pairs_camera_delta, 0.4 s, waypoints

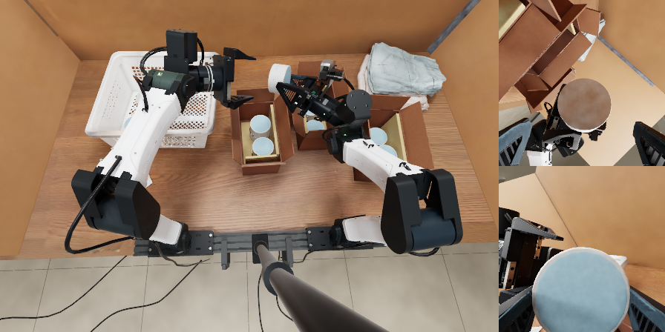R 96 -218 606, -82 -57 9, 45 -54 71, 72. L 2 -223 596, 88 -17 45, 7 -88 -46, 90. Camera 790, 0 -34 -94

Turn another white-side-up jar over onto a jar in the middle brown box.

R: position x=+35 y=-74 z=+26 rotation rx=+7.8 ry=+25.1 rz=+0.8 grip=-41 | L: position x=-70 y=-45 z=+67 rotation rx=-9.8 ry=-17.4 rz=-14.0 grip=+1
